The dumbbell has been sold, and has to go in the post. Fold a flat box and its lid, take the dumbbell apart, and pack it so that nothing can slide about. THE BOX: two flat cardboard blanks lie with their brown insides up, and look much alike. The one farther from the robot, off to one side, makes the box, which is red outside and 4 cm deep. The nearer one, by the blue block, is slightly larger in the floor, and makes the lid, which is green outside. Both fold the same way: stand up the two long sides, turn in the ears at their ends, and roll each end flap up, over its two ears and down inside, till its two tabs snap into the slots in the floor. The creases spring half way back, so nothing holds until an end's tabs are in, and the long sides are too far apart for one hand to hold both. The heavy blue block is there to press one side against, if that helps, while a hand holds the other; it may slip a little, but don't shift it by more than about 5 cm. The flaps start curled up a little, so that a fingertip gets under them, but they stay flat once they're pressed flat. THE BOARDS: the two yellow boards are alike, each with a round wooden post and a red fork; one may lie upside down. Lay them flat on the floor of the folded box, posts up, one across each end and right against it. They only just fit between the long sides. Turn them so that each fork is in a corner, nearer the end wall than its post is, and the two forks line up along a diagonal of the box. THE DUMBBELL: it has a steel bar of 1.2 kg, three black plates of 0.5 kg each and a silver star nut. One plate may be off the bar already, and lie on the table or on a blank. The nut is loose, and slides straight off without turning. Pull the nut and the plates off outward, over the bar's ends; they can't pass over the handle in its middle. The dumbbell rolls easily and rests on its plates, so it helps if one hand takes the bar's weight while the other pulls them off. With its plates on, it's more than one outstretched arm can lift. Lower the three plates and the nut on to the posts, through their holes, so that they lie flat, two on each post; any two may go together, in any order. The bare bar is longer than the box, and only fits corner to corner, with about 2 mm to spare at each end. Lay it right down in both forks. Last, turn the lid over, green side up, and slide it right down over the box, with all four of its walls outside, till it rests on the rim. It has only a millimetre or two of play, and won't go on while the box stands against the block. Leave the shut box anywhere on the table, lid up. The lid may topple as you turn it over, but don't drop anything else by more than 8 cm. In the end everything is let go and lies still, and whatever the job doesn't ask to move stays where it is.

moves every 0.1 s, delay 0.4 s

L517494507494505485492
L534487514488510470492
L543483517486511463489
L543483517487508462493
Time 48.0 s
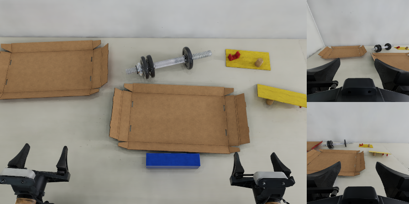C566 R575686290503531595600499498100 L427679295506520598600502493100

L538490514487505468492
L534495513487504472495
L535498512485502474491
L537501513483501474493
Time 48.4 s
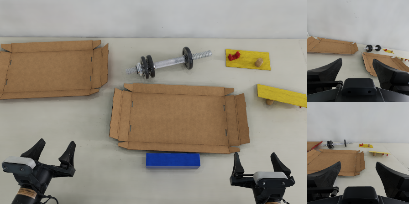C566 R575686290503531595600499498100 L437677299523529593595474485088

L546509513476499469486
L554517513470497465489
L544516509474495472492
L530512507481495480500
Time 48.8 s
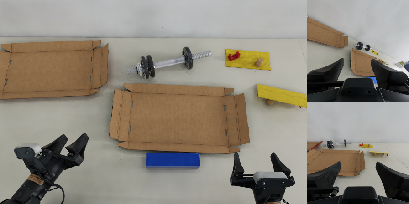C566 R575686290503531595600499498100 L448677302538536585582444487077

L529517504482493483490
L535525503478490482491
L540536500473486480485
L541544497469482480489
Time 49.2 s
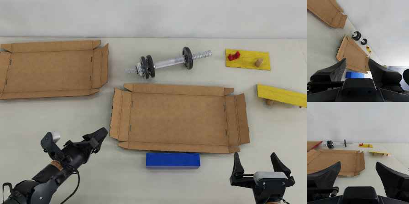C566 R575686290503531595600499498100 L463682305550546574559420510064

L538549493470478482485
L536552489472477484489
L533553488477475487485
L532554488480473489489
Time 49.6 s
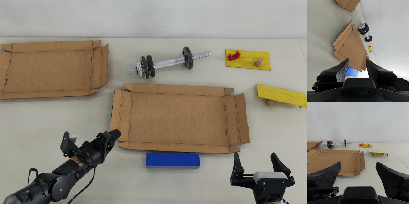C566 R575686290503531595600499498100 L474692305551556565542417538047

L522535493488481493495
L511516497494489496500
L504504500499497498500
L502501500
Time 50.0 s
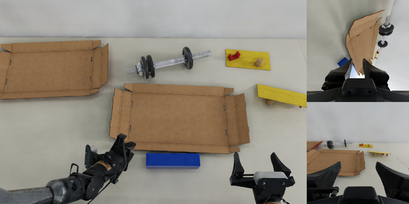C566 R575686290503531595600499498100 L486711300545569558516431570028

L502502499
L501502499
L501502499
hold
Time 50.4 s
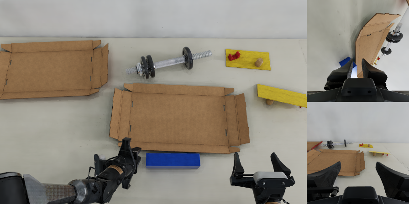C566 R575686290503531595600499498100 L489717299540571558503436577025

hold
hold
hold
hold
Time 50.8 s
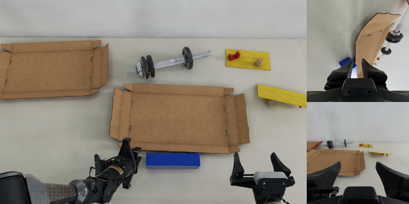C566 R575686290503531595600499498100 L490717299540571558503436577025

L499508506
L498516512
L498520515
L498519516500500500500
L499511511
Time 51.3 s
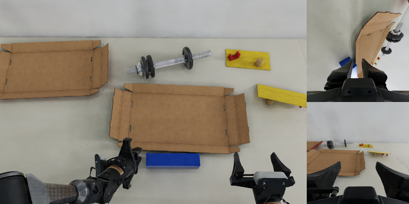C566 R575686290503531595600499498100 L490717299541571558504436576025

L500508511
L501507512
L501505510
L500502507
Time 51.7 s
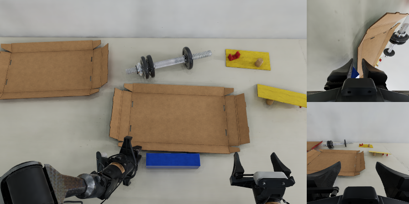C566 R575686290503531595600499498100 L489724302540572557505436577025

L500499504
L499501506500499499492
L499502509500499499492
L499501508500499499495
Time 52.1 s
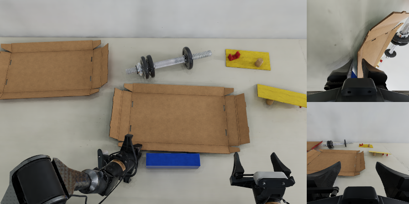C566 R575686290503531595600499498100 L490726305541572557506436577025

L500500506
L499500504
L499498505500499500492
L499495506500499500492
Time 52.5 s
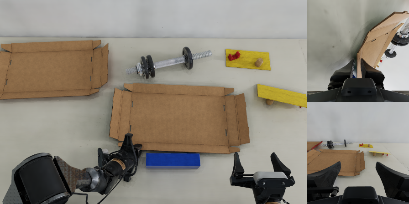C566 R575686290503531595600499498100 L490727306541571557505436577018

L499492505500499500488
L499490503500500500491
L498494501
L496500498498499502500
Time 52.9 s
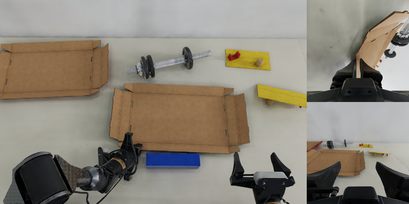C566 R575686290503531595600499498100 L490727307541571557505436577011

L496500499
L497500499
L498500499
L498500499
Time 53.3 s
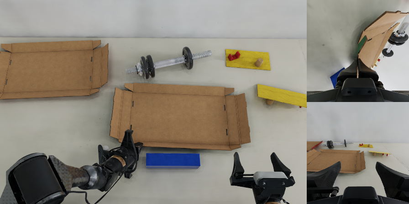C566 R575686290503531595600499498100 L490724308542570558504435576003

L498501499
L498501499
hold
hold
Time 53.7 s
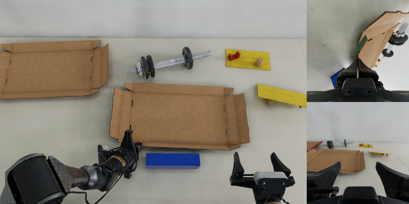C566 R575686290503531595600499498100 L490724308542570558504435576003

hold
hold
R498490506493497496500 L499495500491500501499
R495479511486494492500 L499489499484500501499
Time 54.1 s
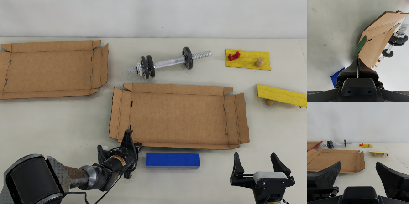C566 R575686290503531595600499498100 L490724308541571558504435576003

R491464522484490485491 L498487496478500501499
R489455530485486480491 L496489494477500501499
R487461539484483478490 L494493492478499501499
R485470543482482477494 L494496492480499501499
R482483550481480478491 L493498492479499501499
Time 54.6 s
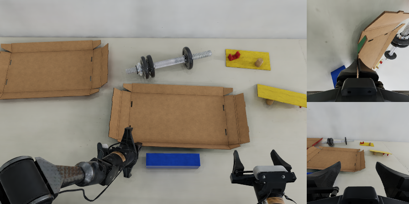C566 R574682292500540592600496501098 L490722308540577550504444583003

R481491554480479479494 L493498492476499500499
R479505557480477478491 L492499490474499500499
R477515556479476478494 L491501488473499500499
R477525553480475480491 L493506487480499501499
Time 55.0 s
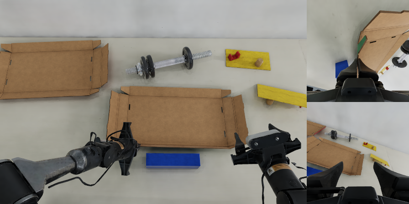C566 R570669305496557582595476522085 L488719306539587530503466594003

R478531551480475480494 L496509486488500501499
R479537545481474481491 L497514491495499501499
R478544540481473482494 L498518494
R480550532481473483491 L497516496
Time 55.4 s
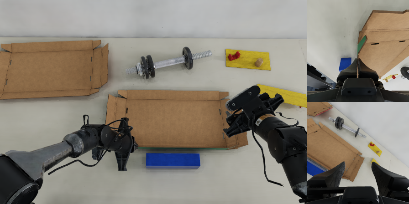C566 R563671324492576564579465551074 L486718304539592507502492600003

R481554528481473484494 L497511498
R482556526482472485491 L497507498
R482556525482472486494 L497506498
R482556525484472488491 L497506498
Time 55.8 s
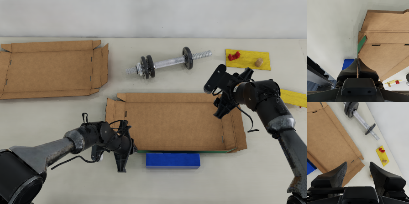C566 R556684339492590543554468578063 L486721301539592501501499600003

R483555525485472489494 L497506498
R489537515490480492500 L497505498
R496518506495489495500 L498503499
R500504499498495497500 L499502499
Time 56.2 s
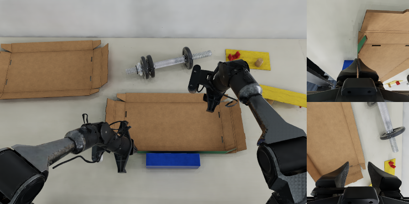C566 R550703349496598521524480595052 L486721301539592501501499600003

hold
hold
hold
hold
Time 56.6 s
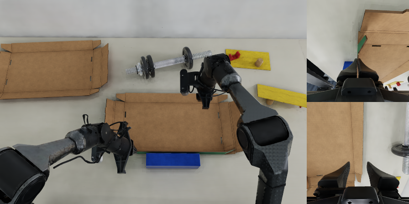C566 R546715354498599511504489599048 L485722301539592501501499600003

hold
hold
hold
hold
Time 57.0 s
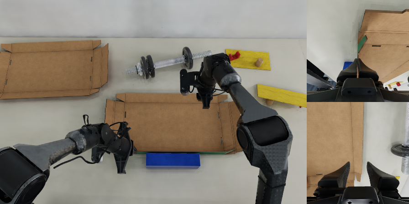C566 R546714354499599511503489599048 L485723301538592501501499600003

L500499497
L501497493
R501512500497500500500 L501499492
R501522500493500500500 L502500494
R502530499491500500500 L501500496
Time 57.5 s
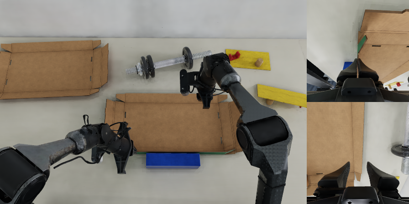C566 R546714354500599511502489599048 L485723301538592501501499600003

R502533498490500500500 L501500496
R502527498493500500500 L501500497
R502521499497501501500 L501500497
R502511500 L501500496
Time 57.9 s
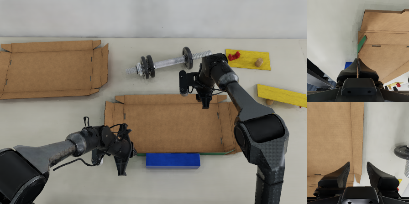C566 R546718354501600507501493600048 L485723299538593501499499600003

R501505502 L501500496
R501503499 L501500497
R501503496 L501500497
R501498495500502502491 L501500497
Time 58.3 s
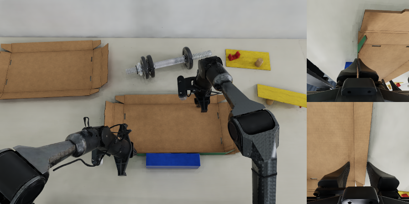C566 R546727353502600499499501600048 L485723299538593502499499600003

R501491495500502502491 L501500497
R500486494501502502485 L501500498
R500484490500502502489 L501500498
R499486486499502501481
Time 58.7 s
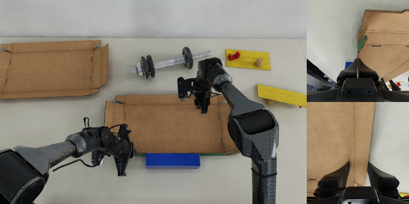C566 R547728352502600499499501600046 L485723299538593502500498600003

R500491483497502501485
R500496481496502501492
R500500479495501500495
R500501478495501500500
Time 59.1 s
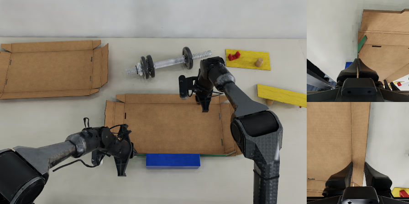C566 R547724353501600503499497600028 L486723299538592502501498600003

R499502480495501500500
R499502482495501501500
R499502485495501501500
R499502487496501501500
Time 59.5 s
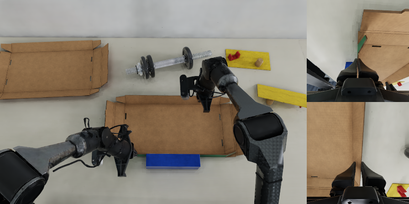C566 R547722352501600505500495600015 L486723299538592501501498600003

R499502487496502501500
R499500490496502500486
R499499495496501500486
R499499496497501500500
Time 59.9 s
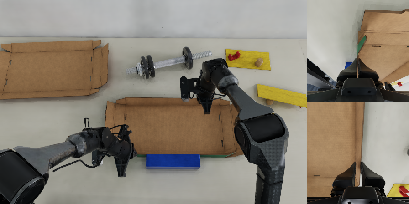C566 R547722350501600504500496600014 L486723299538592501501498600003

R499499497
R499501497
R499501497
R499501497
